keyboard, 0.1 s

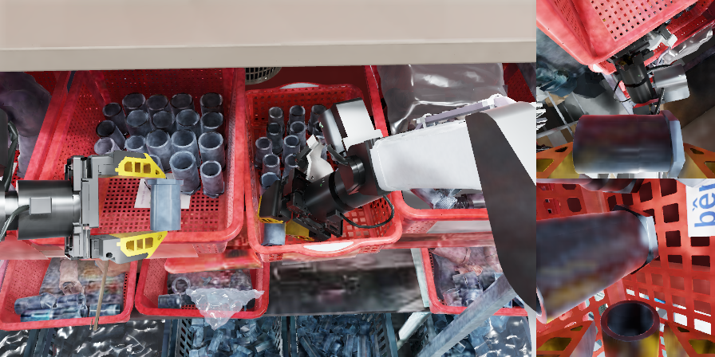R 16 590 336, -64 76 8, 76 65 -9, 42. L -125 418 259, 85 43 31, -3 -55 83, 56. Camera 616, 0 82 58, 100 0 0

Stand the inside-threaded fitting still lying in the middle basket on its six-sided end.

L> x11
